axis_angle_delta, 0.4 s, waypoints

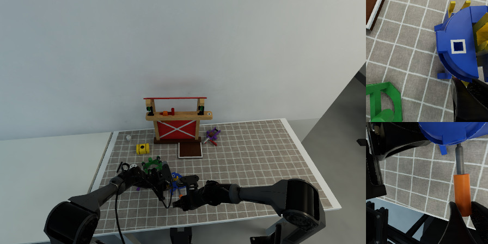R 164 26 73, 16 36 -92, 22 -92 -32, 16. L 254 99 53, 15 -48 -87, -96 -28 -1, 12. Camera -101 43 889, 67 -4 -75, -6 -100 0

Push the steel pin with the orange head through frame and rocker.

right position: 0.2 0.0 0.1; rotation: -0.10 -0.64 0.76 1.0; gripper: 0.0
left position: -0.1 -0.1 0.0; rotation: 0.48 -0.38 0.79 0.7; gripper: 0.0
